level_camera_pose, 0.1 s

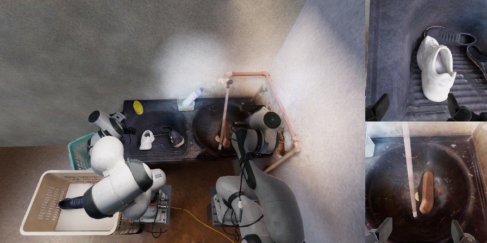R 351 897 522, 1 89 46, 100 0 -3, 89. L -364 1051 539, 20 96 20, 97 -22 8, 89. Camera 1157, 0 85 52, 100 0 0
R588724380501589546600500497089 L409763385520596520597478508089

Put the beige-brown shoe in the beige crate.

L429765400522596517595483475089
